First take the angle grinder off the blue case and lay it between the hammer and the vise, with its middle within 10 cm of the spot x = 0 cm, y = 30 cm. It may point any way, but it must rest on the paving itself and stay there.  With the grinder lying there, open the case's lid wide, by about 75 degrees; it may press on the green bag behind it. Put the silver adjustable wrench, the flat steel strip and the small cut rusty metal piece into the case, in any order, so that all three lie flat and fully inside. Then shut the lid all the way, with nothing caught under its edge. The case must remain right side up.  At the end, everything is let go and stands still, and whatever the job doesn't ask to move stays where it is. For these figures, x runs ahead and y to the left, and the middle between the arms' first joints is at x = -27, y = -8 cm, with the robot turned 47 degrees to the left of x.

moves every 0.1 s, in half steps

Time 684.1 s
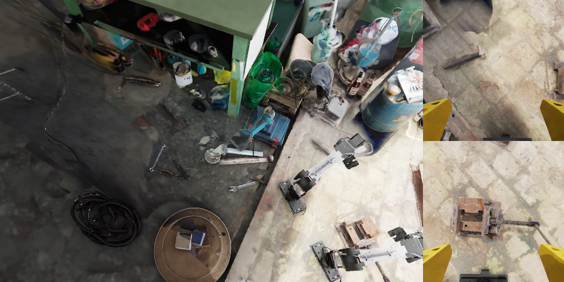C563 R732851289541590517541498409094 L688848402546587519536501407094

L489504509501498502500
L478510519
L445524543499494507500
L419532559501496511500
L396536572501498513500
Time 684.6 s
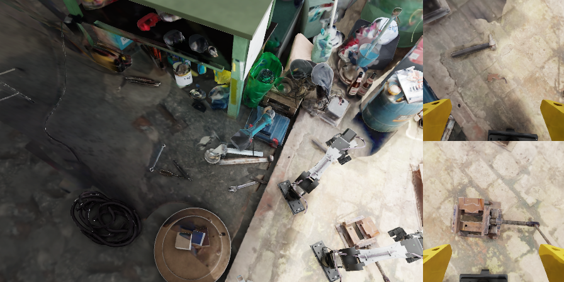C563 R732851289541590517541498409094 L678853412538590521545502411094

L389538575503502512500
L386542579503504512500
L389544580503506512500
L392548585502508514500
L394554590502508514500
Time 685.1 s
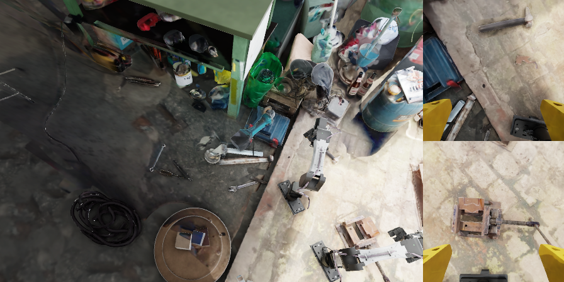C563 R732851289541590517541498409094 L651863431526593524554507416094

L391554594502506514500
L390554592500504515500
L389552593500502515500
L384546597504502518500
L380538603507500519500
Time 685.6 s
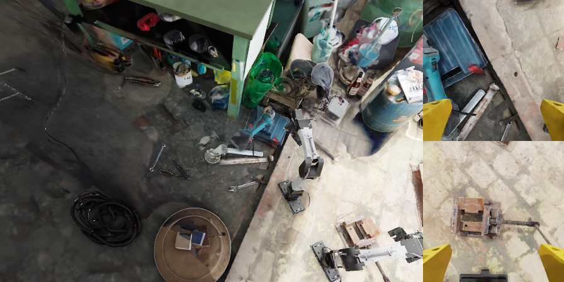C563 R732851289541590517541498409094 L627876450515596522558510419094

L378536604507498521500
L377540605506496522500
L375542601506494522500
L373542602504494522500
L373540602503494521500
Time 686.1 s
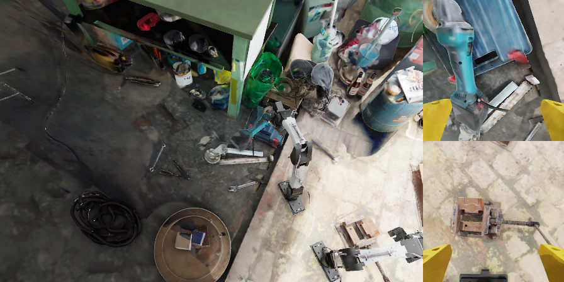C563 R732851289541590517541498409094 L602887471502597524562518423094

L378538598503494521500
L387536589502492519500
L415526565503496516500
L439516545503498512500
L467502524503500507500
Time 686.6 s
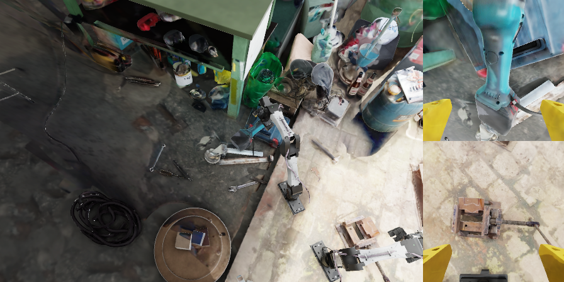C563 R732851289541590517541498409094 L584895486491597524563524426094

L483494515
L490494507
L492498506
L492500506
L494500505
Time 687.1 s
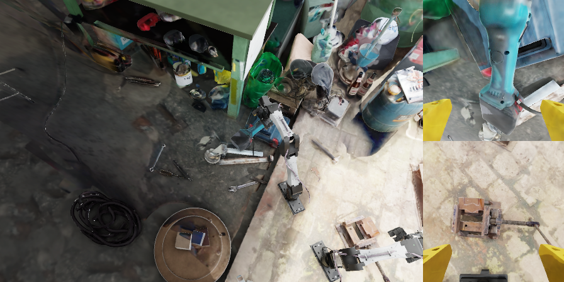C563 R732851289541590517541498409094 L583894487490596525563525427094

L493500503
L496500502
hold
hold
hold
L502518495
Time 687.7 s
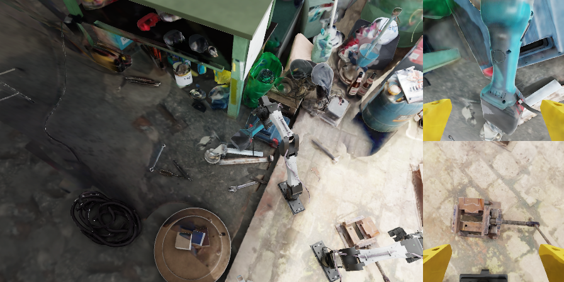C563 R732851289541590517541498409094 L582894487490596526563526426094

L504534489500502500500
L507574481497506499500
L507586481500508500500
L505580491503508501500
L503572497503506501500
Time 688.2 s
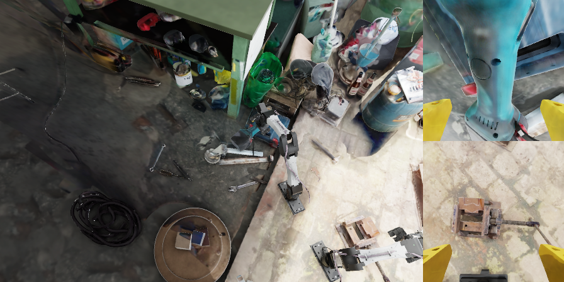C563 R732851289541590517541498409094 L582915487490597524560525424094

L500562509504504500500
L499572512
L501572511496502495500
L503568505493502494500
L502536508
